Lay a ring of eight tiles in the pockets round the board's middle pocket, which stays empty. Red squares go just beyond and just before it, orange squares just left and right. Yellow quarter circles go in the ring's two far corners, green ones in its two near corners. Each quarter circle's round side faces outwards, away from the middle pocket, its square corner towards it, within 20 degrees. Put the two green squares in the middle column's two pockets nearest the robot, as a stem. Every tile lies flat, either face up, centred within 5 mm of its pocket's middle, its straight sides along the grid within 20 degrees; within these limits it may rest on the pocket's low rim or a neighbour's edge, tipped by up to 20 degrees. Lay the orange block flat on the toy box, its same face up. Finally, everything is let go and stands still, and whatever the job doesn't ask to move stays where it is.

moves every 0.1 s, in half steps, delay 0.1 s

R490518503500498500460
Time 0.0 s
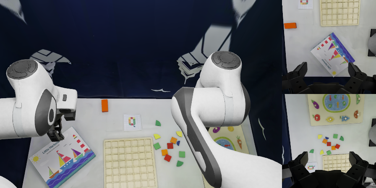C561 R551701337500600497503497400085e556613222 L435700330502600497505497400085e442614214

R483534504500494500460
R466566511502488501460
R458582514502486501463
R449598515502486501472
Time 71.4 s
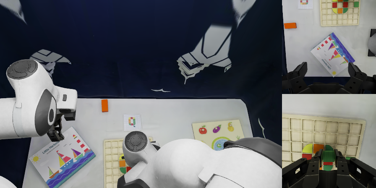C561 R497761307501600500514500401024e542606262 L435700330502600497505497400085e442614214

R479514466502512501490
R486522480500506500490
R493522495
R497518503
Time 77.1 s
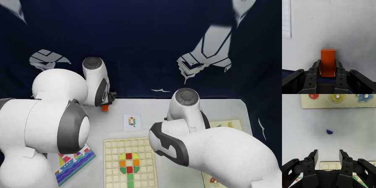C561 R536744337501600500507500400045e553605251 L458764384500600500401500486028e446622299

L489442483
L479450464
L461472434
L450482419
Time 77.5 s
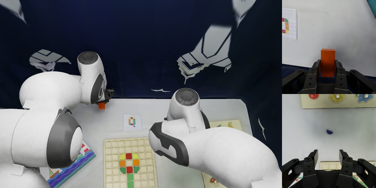C561 R536744337501600500507500400045e553605251 L454753378500600499401500486028e444616289

L440494404
L440498400
L440498398
L440498400
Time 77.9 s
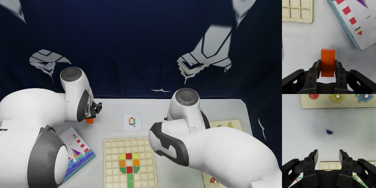C561 R536744337501600500507500400045e553605251 L444753360500600499401500486028e440610277

L437498401
L437500401
L440498404
L443498408
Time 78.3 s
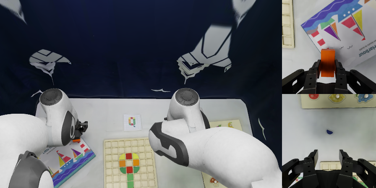C561 R536744337501600500507500400045e553605251 L430753337501600499401501486028e437606260

L451502426
L459508439
L475516465
L483522478
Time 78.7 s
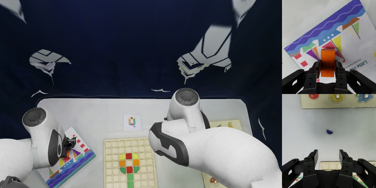C561 R536744337501600500507500400045e553605251 L422754324501600499401501486028e436605251

L492522493
L496520500
L497512503
L499508504
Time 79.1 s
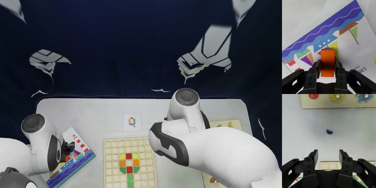C561 R536744337501600500507500400045e553605251 L421757322501600499401501486028e435606254

L499504504
L499502504
L499500504
L499500504
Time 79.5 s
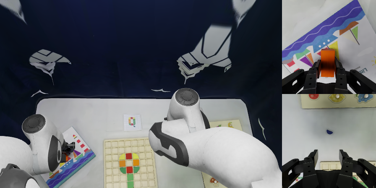C561 R536744337501600500507500400045e553605251 L421758322501600499401500486028e435606255

hold
hold
L500500500500500500526
L500500500500500500526
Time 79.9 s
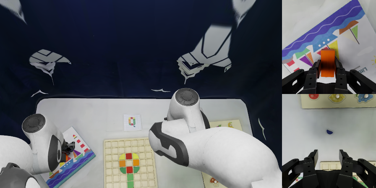C561 R536744337501600500507500400045e553605251 L421758323501600499401500486028e435606256

L500498500500500500526
L500494500500500500518
L500478500500500500509
L500460500
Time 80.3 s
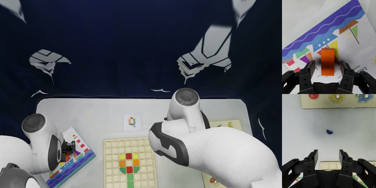C561 R536744337501600500507500400045e553605251 L421758323501600499401500486054e435606253

L499430497
L497414497
L500418496
L500434496
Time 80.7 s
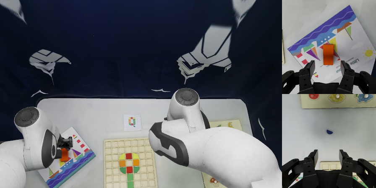C561 R536744337501600500507500400045e553605251 L421741323501600500401501487054e437607235

L500462496
L498474499
L499490497
hold
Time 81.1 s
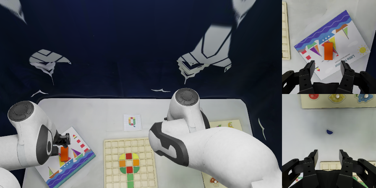C561 R536744337501600500507500400045e553605251 L421736323501600500401501487054e439609226

hold
hold
hold
hold
hold
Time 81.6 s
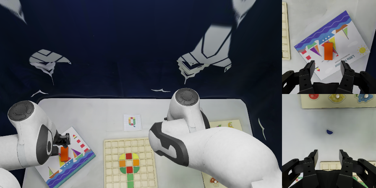C561 R536744337501600500507500400045e553605251 L421736323501600499401501486054e439609225

hold
hold
hold
hold
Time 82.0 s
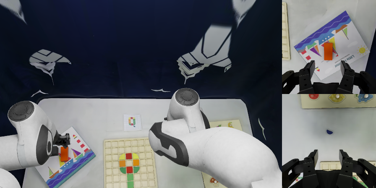C561 R536744337501600500507500400045e553605251 L421736323501600499401500486054e439609225

hold
hold
hold
hold
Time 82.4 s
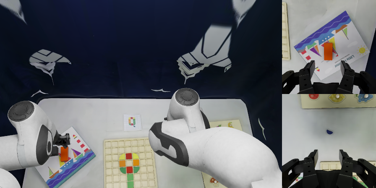C561 R536744337501600500507500400045e553605251 L421736323501600499401500486054e439609225

done
